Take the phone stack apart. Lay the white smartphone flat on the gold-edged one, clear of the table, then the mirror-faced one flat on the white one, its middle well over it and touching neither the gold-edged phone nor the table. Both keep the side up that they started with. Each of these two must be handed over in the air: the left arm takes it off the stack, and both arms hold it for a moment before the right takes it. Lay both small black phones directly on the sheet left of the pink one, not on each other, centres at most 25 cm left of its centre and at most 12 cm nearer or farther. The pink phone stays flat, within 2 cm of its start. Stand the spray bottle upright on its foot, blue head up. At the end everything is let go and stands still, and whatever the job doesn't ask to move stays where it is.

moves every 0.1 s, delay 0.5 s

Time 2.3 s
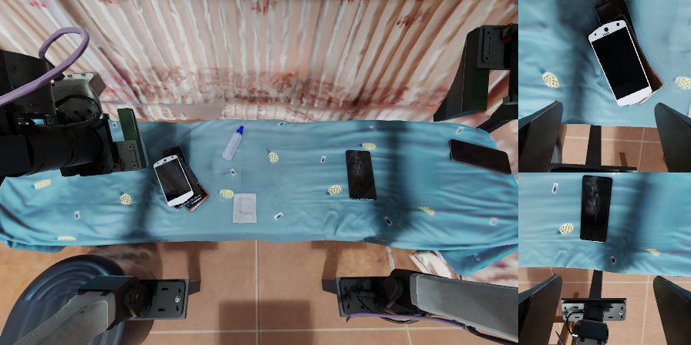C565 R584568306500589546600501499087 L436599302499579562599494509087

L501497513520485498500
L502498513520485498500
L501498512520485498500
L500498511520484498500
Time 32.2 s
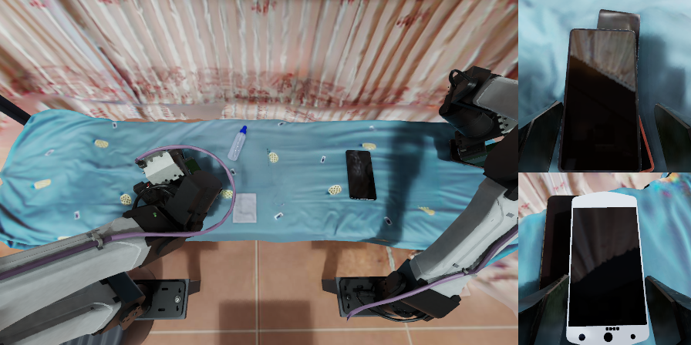C565 R653627320584543467466495406070 L446632307455541579586495551087

R513504514503500497490
R510504511502500498490
R508502510502500498490
R507502510502500498490
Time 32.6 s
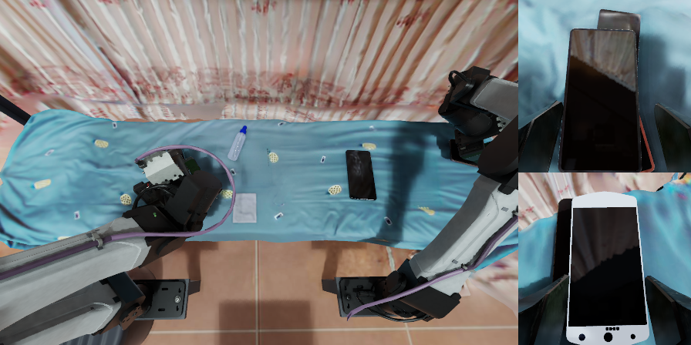C565 R657630324585541467466496406070 L446632307455541579586495551087

R507500509502500498490
R506501508
R506502507502500498490
R506501507
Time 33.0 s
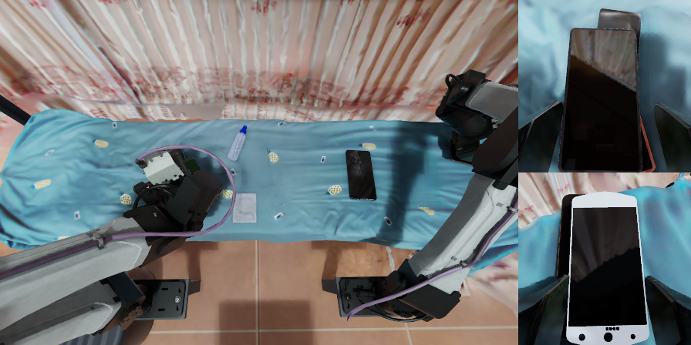C565 R659633325585541467466495406070 L446632307455541579586496551087

R506501507
R506501507502500498490
R505501507
R505501507
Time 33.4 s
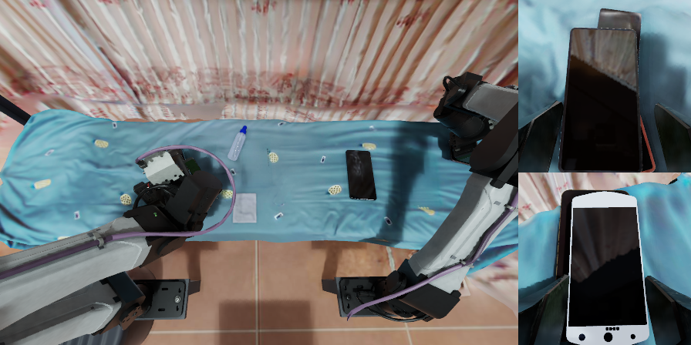C565 R659635325585541466466494406070 L446632307455542579586496551087

R505500507
R505500507
R505500507
R504500507
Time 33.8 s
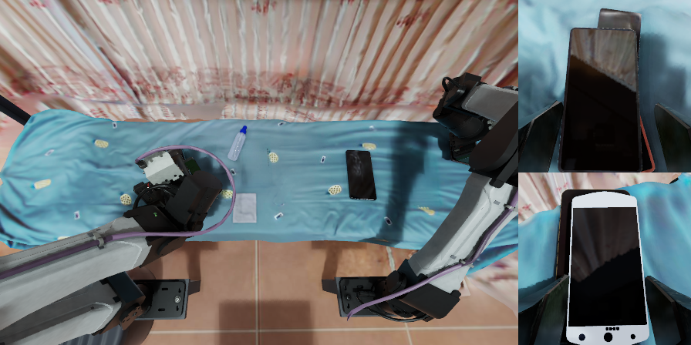C565 R659635325585541466465494406070 L446632307455542579586495551087

R503500506
R501500504
R500500502
hold
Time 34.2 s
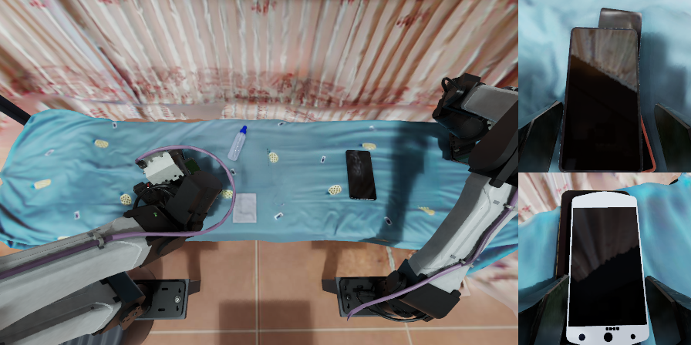C565 R659636326585540466465494406070 L446632307455542579586496551087

hold
L499501500499500501500
L499503500
L499506499497501502500
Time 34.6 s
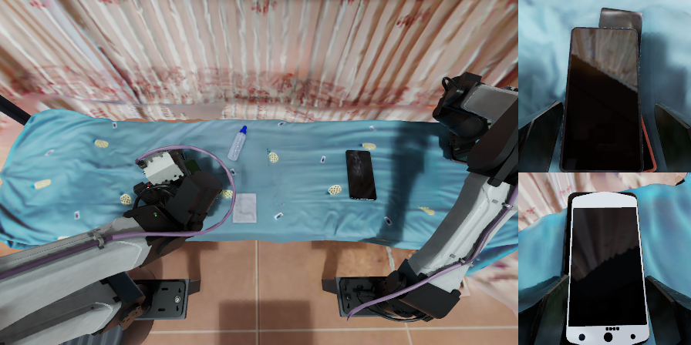C565 R660636327585540466465496406070 L446632306455542579586496551087

L499507499497501502500
L499507499497501502500
L499508498497501502500
L499507499497501502500
L499507499497501502500
L500504500
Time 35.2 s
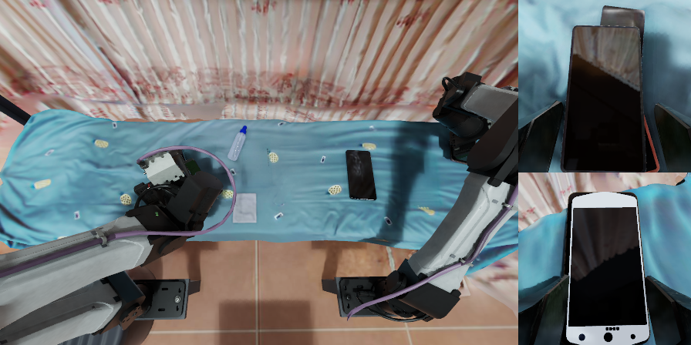C565 R660636327585540467465496406070 L446633306454542578586498551087

L501502500
hold
hold
hold
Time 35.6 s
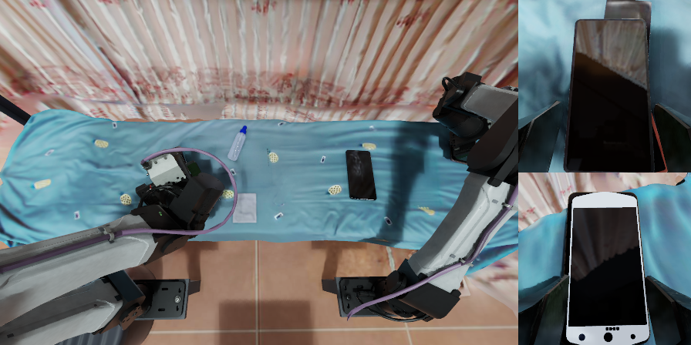C565 R660636327585540467465496406070 L445636305453543577586502551087

hold
hold
hold
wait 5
R500500500500500500518 L501501501500500499472
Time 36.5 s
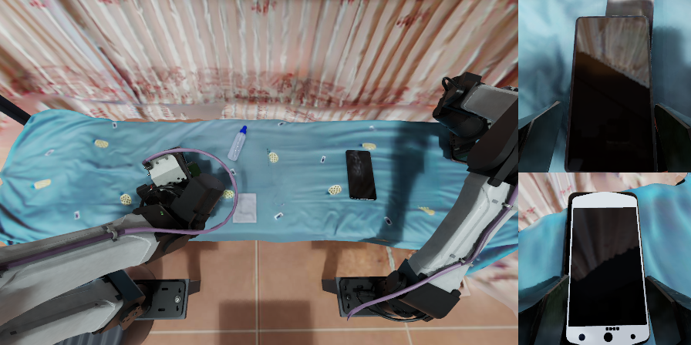C565 R660636327585540467465496406070 L445636305453544577586503551087

R500500500500500500518 L501501501500500499472
R500500500500500501515 L501500501500500500479
L501500501500500500479
L501500501500500500479
hold
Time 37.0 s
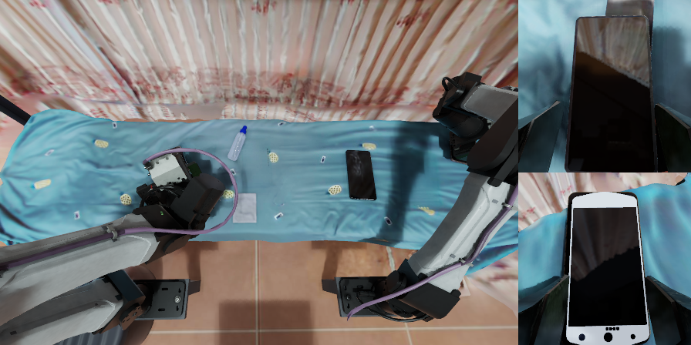C565 R660636327585540467465496406071 L445636305453544577586503551080

hold
R500497500500500500500 L501497502501500498490
R500494501501500500500 L502493502503500497490
R500485501503500499500 L504484504506500494490
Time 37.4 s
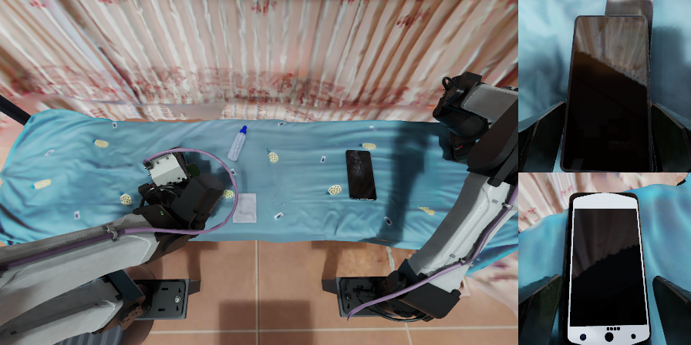C565 R660635327585540467465496406086 L445636305453544577586503551080

R500476502504500498500 L507475507509500491490
R490473500505495498500 L512472507510504491490
R480469499505491498500 L515472507509507493490
R467468497504485498500 L518478506507512495490
R461470503505481498500 L521482506505516496490
R465479507504482498500 L520484506505515496490
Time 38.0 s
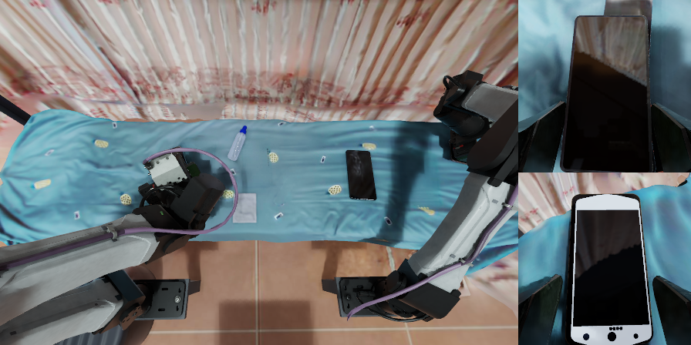C565 R661635328586540467465497406086 L446635306455544578586500550080

R465482509504481498500 L523482508506516496490
R464484506504481498500 L525481509507517495490
R463484502503482499500 L525481509507517495490
R460480505505481499500 L527478509508518494490
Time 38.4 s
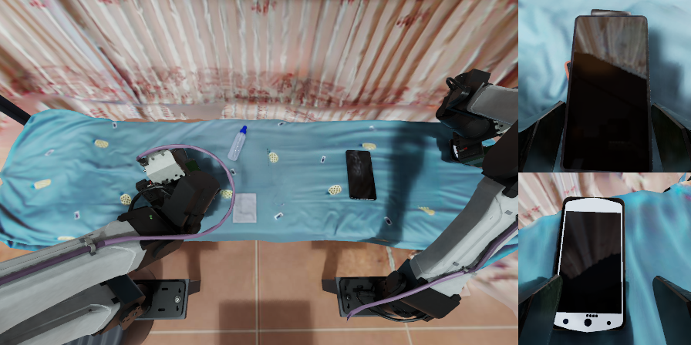C565 R653628323588540476474497403086 L449632306463544582590497543080

R460479506505480499500 L528477510508518494490
R461483502504481499500 L527477510508517493490
R459484502504480499500 L527476510508518493490
R458484502504480500500 L528476510508519493490
